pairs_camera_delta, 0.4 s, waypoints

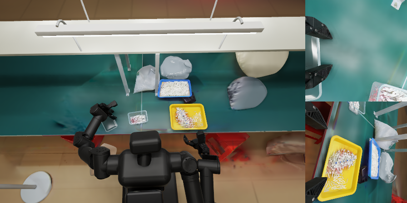R 301 243 1245, -20 -38 90, 97 -23 12, 108. L -367 131 1532, 28 32 91, 48 77 -42, 66. Camera 1414, 0 -48 -88

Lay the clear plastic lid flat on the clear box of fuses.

L: position x=-6 y=+1 z=+0 rotation rx=-0.3 ry=-0.9 rz=-1.9 grip=-1
